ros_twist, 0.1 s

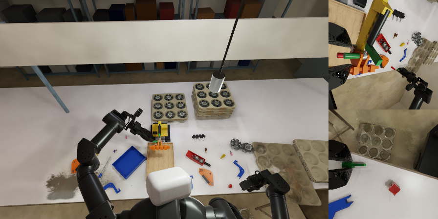R 217 -583 27, 0 1 -100, 96 30 0, 11. L 505 76 275, -30 -76 -57, -90 2 45, 34. Camera -57 16 1258, 64 -3 -77, -5 -100 0

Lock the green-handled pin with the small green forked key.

right_twist: {linear: {x: 0.004, y: -0.001, z: 0.060}, angular: {x: 0.00, y: 0.00, z: 0.00}}
right_gripper: {position: 0.000}
left_twist: {linear: {x: 0.000, y: 0.000, z: 0.000}, angular: {x: 0.00, y: 0.00, z: 0.00}}
left_gripper: {position: 0.033}
